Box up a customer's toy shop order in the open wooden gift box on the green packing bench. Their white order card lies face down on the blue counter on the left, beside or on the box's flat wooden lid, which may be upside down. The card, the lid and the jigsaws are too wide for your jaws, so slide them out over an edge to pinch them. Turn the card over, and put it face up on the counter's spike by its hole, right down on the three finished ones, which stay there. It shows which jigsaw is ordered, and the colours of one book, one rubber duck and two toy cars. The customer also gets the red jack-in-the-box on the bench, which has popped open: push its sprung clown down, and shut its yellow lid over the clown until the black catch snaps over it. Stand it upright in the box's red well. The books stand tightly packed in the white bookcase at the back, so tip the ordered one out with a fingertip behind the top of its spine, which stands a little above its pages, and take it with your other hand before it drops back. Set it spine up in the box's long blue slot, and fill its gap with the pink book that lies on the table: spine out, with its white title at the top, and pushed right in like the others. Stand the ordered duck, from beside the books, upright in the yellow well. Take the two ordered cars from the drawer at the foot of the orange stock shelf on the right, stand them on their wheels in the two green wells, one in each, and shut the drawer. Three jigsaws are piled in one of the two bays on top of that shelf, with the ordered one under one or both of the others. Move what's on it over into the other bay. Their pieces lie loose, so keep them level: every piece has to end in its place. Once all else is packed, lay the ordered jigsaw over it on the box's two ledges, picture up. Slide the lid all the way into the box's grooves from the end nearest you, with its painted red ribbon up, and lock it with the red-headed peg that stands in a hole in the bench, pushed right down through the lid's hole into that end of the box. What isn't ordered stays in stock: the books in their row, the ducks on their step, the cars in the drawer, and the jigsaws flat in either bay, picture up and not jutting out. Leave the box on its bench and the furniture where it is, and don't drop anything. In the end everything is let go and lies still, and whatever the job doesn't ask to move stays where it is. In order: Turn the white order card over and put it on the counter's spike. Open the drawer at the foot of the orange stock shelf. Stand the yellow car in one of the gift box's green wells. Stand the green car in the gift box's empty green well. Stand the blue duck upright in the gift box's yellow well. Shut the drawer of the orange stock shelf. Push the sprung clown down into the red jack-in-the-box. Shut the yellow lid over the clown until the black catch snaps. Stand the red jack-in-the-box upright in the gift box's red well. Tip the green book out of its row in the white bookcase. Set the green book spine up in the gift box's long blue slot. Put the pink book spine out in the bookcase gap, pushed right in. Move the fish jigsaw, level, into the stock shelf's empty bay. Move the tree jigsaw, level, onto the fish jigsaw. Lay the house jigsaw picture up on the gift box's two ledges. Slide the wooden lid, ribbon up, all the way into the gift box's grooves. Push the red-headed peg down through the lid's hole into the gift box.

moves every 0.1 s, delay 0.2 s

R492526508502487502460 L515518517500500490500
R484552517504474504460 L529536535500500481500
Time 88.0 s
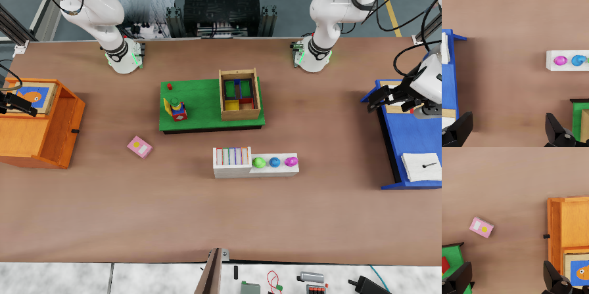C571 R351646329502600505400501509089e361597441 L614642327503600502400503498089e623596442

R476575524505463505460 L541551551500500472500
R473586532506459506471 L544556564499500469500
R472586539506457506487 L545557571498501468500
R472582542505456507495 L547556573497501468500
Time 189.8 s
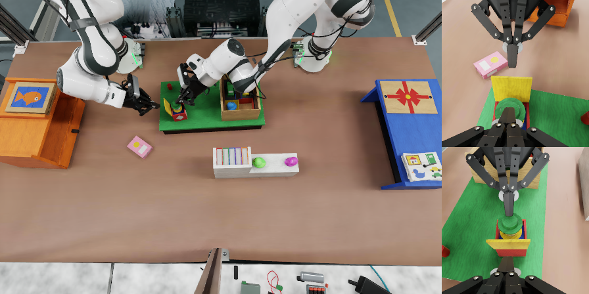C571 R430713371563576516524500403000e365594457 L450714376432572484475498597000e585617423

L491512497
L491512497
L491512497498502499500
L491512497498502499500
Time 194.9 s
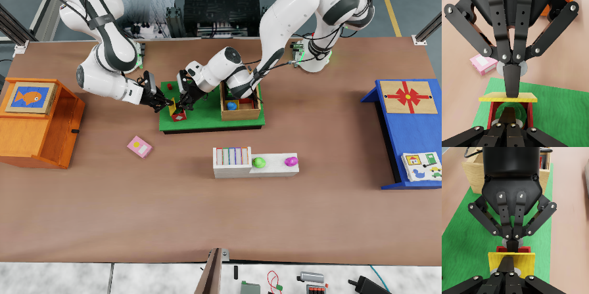C571 R444715375563576516525500403000e368594456 L448722375432572484477500597000e581622421

R504503498
R503502498
R501501499
hold
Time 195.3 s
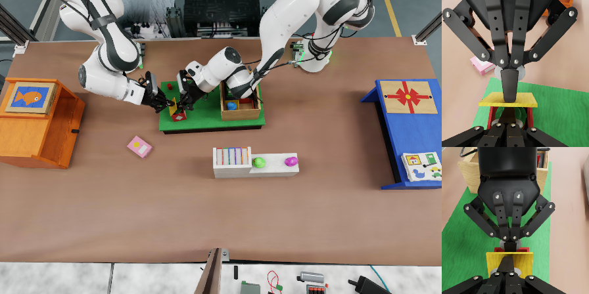C571 R445716375562577515524500403000e369594455 L448722375432572484476500597000e581622421

R498499499
R498499499
hold
hold
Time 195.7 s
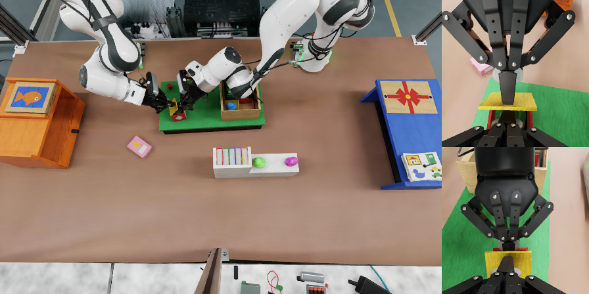C571 R445716374562577515523500403000e369594455 L448722375432572484476500597000e581622421

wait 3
L504496501
L509491502
L514487503
L519483503
R505504502 L522482503
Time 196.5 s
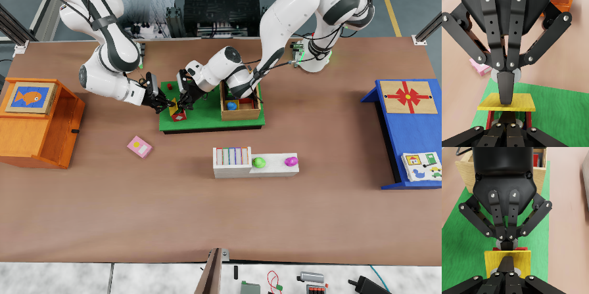C571 R445716374562577515523500403000e369594455 L448721376432572484477499597000e582620421

R510508503 L523482503
R512512504 L525480503
R513516503 L527477504
R510514501 L522482503
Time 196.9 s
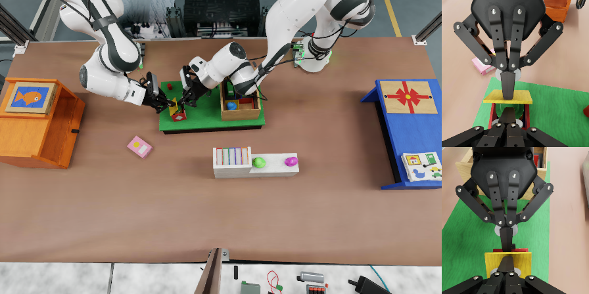C571 R446716375563576515523500403000e369594454 L452717377432571484476499597000e586617422

R508515500 L522482502
R507514499 L520484502
R507515499 L519484502
R505512499 L515487501
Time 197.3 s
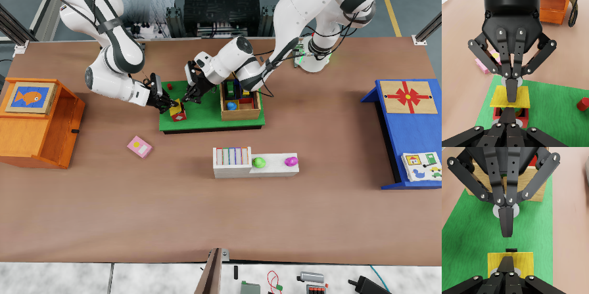C571 R448719376563576516523501403000e370595452 L458712378432571484476499597000e591613423

R504511498 L514488500
R503509498 L512489500
R502509498 L512488500
R502509498 L512488499
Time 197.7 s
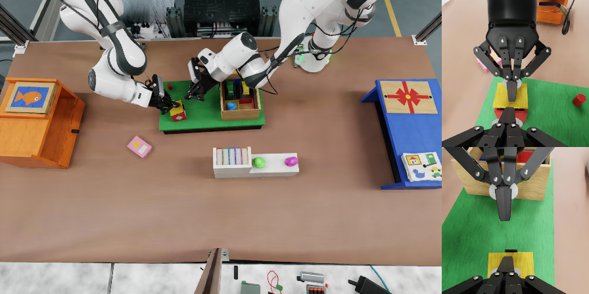C571 R449721376563576516523502403000e372595451 L461709379432571484476499597000e595610424

R502509498 L512488499
R502509498 L512488498
R502508498 L510489498
R502507498 L508491497
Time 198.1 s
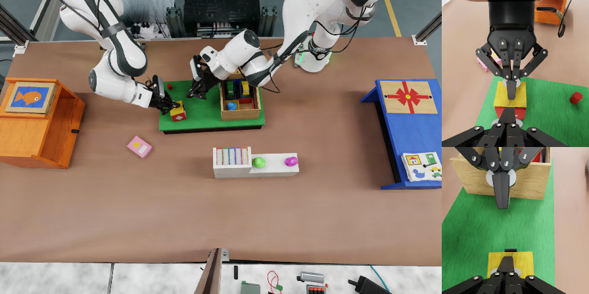C571 R449722376563576516523502403000e372595450 L463707380432571485476498597000e598608425

R502507498 L506493497
R502507498 L504494497
R501506499 L504494497
R500505499 L503493496
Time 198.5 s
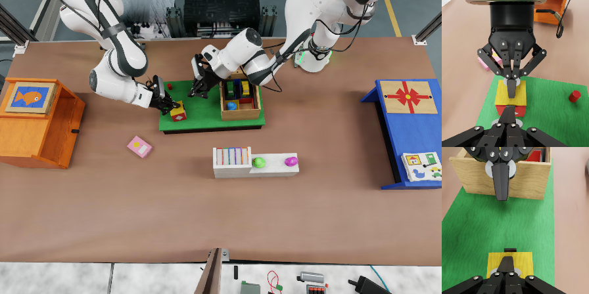C571 R450723376563576515523501403000e372595450 L464706380432572485476498597000e599608426

R500503499 L503494496
L503496497
L502498499
hold
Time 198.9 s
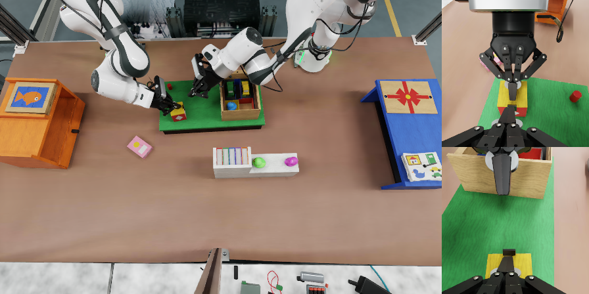C571 R450724376563577515523500403000e373596449 L465705379432572484476499597000e599607426

hold
hold
hold
hold
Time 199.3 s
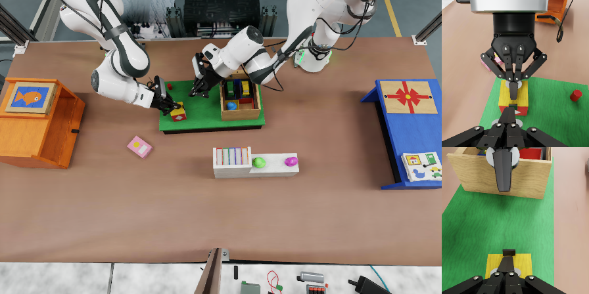C571 R450724376563577515523500403000e373596449 L466705379432572484476500597000e600606427

hold
hold
hold
hold
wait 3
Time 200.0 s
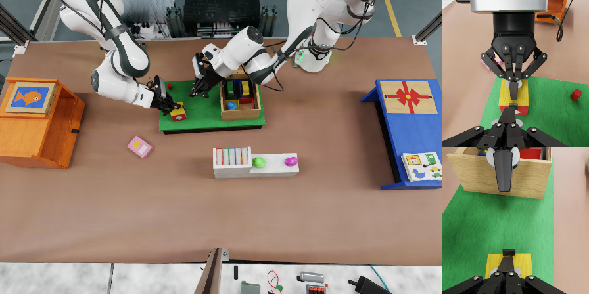C571 R450724376563577515523500403000e373596449 L466705379433572483476500597000e600606427

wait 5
R498496499 L507488502
R498491499500500501500 L516476504
R498486499500500502500 L525466505
R498486500 L527473503
R497482501500500503500 L536476500499499496500
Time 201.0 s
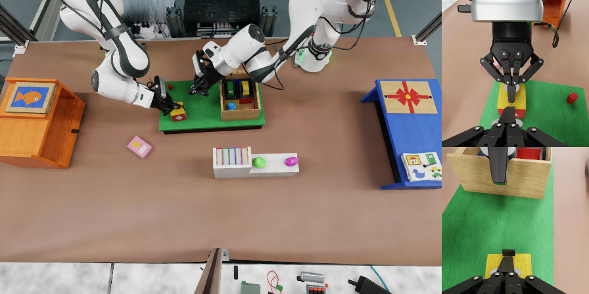C571 R450724376563577515523500403000e373596449 L466700380431570485477498597000e603605427

R496479503500500505500 L540479499500498495500
R494475503500500505500 L544476498500497494500
R494475504500500505500 L537484496499497494500
R492477505500500505500 L540492489499495492500
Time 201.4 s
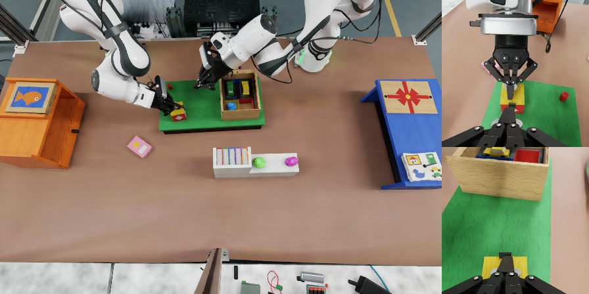C571 R451722374562578514524499403000e373595450 L475689381430571487477496597000e615601431

R491480507500500507500 L541499484501494491500
R491483507499500508500 L545499480502492490500
R492484507499501507500 L535499481501493492500
R492485506499501507500 L535500478502492492500
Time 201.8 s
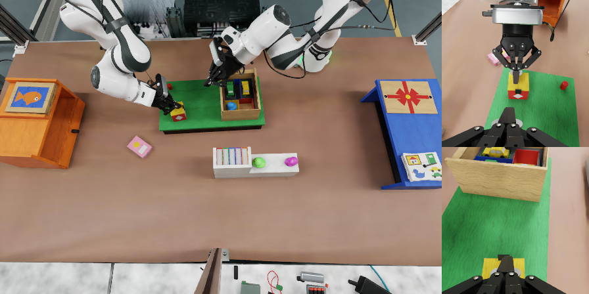C571 R451719374559580514524499403000e372595451 L485686379435574486475496597000e623598436

R491487505499501508500 L536502477502491491500
R490488505499501509500 L540502474503490490500
R491487504498501508500 L532500477502492492500
R491487504498501508500 L532499476502492492500
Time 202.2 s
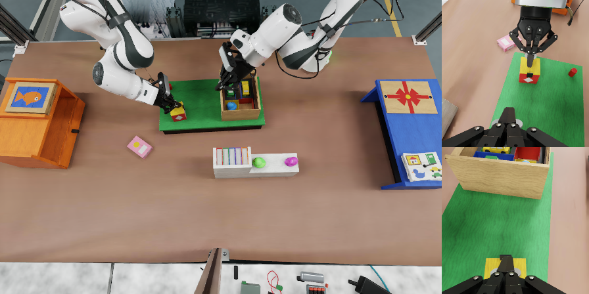C571 R451719374554583514524500403000e372595452 L498687373443581486469495595000e629597439

R491487504498501508500 L534497475503492492500
R490487504498501509500 L538495472503491491500
R491487504498501508500 L530491475502492494500
R491487504498501508500 L531489474502492494500
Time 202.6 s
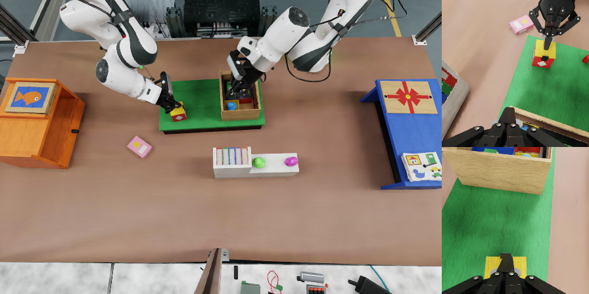C571 R451719374550586513525500403000e372595453 L507690368450585486464494593000e631596441

R490487504498502509500 L534490474503492493500
R489487503497502510500 L540490472504491492500
R490487503497502508500 L532489475502492494500
R490486503497502508500 L533489474502491494500
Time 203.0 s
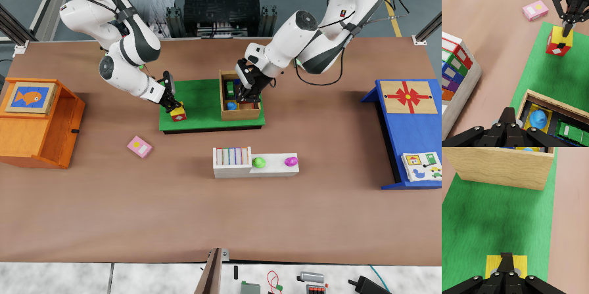C571 R451719375544589512525501403000e373595453 L518691362458590487458493590000e634596442

R489487502497501508500 L536490473503491493500
R489487502497502509500 L541491470503490491500
R489487502498502508500 L534491472502492493500
R489487502498502508500 L536491471501491492500
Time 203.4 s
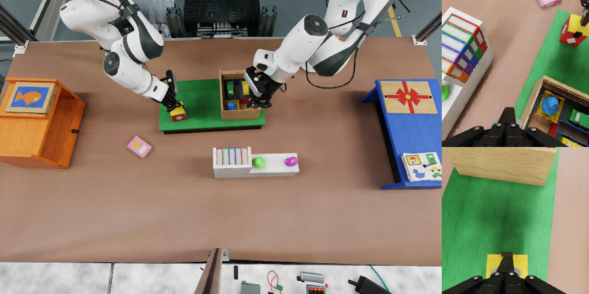C571 R451719375539591511525501403000e373595454 L527691357464593489453492588000e636597442

R488487501497502509500 L539493470501491491500
R488488501497502510500 L544493467502490490500
R489488502497502509500 L537493469501491491500
R489488502498502509500 L538493467501491490500
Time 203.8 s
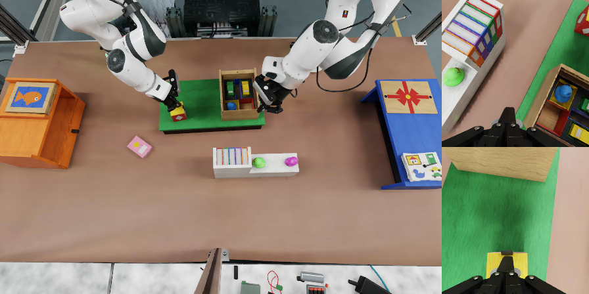C571 R451719375534594510525501403000e373595454 L537691352470595492448491585000e637597442

R488488501498502509500 L541494466500491489500
R487488501497502510500 L545495463500491487500
R488489501498501509500 L536495467499492488500
R488489502498501509500 L537494467499493487500
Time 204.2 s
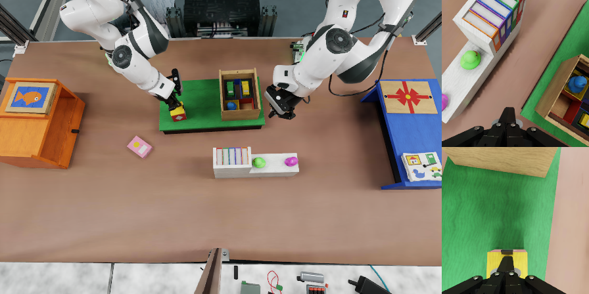C571 R451719375528596507525500403000e373595454 L549691346477597496441489580000e636597441

R487490501498502510500 L539494466500493487500
R487490501498502510500 L542494465501493486500
R488490501498502509500 L536491469500493488500
R488490500499502509500 L531488472499494489500
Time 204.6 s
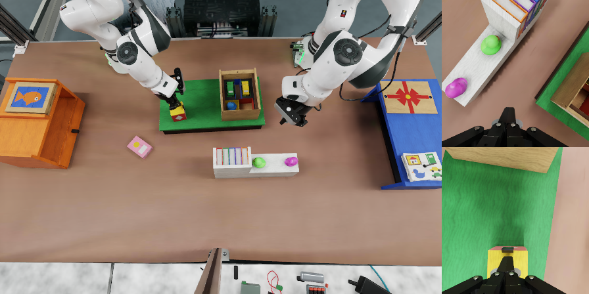C571 R451718375523597506525500403000e374595455 L558692341484599498437491577000e633597440

R487491499499502509500 L527486477499494491500
R487491498498502508500 L528488479499495491500
R488492498498502508500 L528490480499495491500
R488493498498503507500 L525492482499495492500
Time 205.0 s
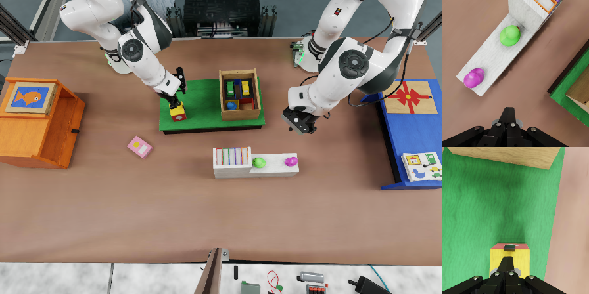C571 R450718376518598505526500403000e374595455 L566692334491600500433494574000e629597437

R489493498499503507500 L521493484499495493500
R489493498499502506500 L518495485499495495500
R489493497499502506500 L516496485500494495500
R491493497499502505500 L516497485500494496500
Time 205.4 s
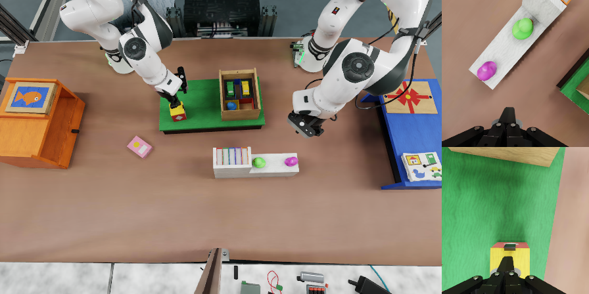C571 R450718376515599505525501403000e374595455 L571691332496600501432497573000e629598436

R493494499499502504500 L515497485500495496500
R496496501499501503500 L513497486500495496500
R497497502 L510497488500495497500
R498498502 L508496489499496497500
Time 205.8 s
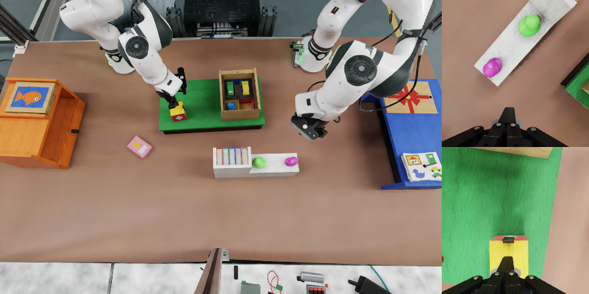C571 R448716375511599504523501403000e374595455 L574691331498600502431498572000e630599435

R499498502 L508496490499496497500
R499498502 L508496490498496496500
R499498502 L508496490498496496500
R499499502 L506497491499497497500
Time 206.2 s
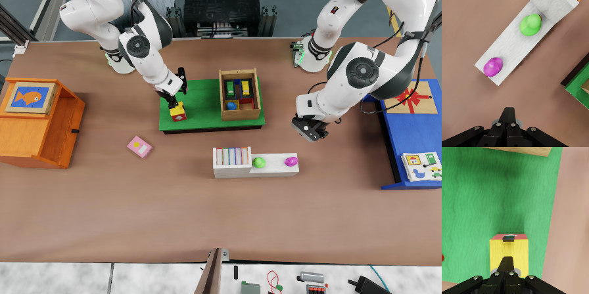C571 R448716375510599504523501403000e374595455 L574691330499600502430498572000e630599433

R499499501 L504498494
L502500497
R499501501
R499502501
